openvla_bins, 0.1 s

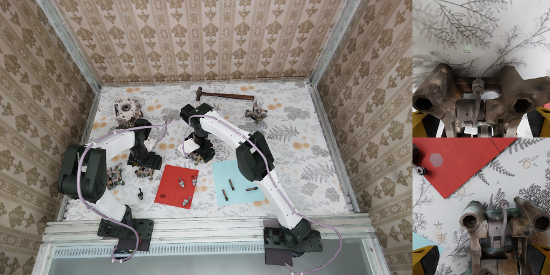R -31 66 1006, -10 63 77, -65 -63 43, 74. L -249 120 1001, 3 54 84, 98 15 -13, 73. Camera 946, -3 -52 -85

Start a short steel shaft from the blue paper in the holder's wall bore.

140 144 120 124 142 154 201 129 124 121 128 127 126 203
